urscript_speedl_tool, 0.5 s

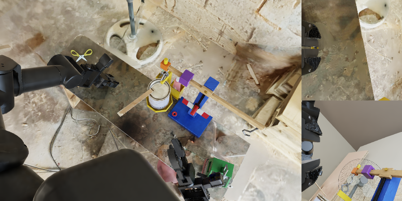R 82 749 111, -41 -52 75, 29 71 65, 35. L -194 951 475, 39 87 32, 64 0 -77, 4. Camera 995, 0 93 36, 100 0 0

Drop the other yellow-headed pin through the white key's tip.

speedl(in_tool([0.000, 0.000, 0.000, 0.00, 0.00, 0.00]), a=5) # right
rq_move(144) # right
speedl(in_tool([0.048, 0.036, -0.087, -0.12, 0.11, -0.04]), a=5) # left
rq_move(255) # left
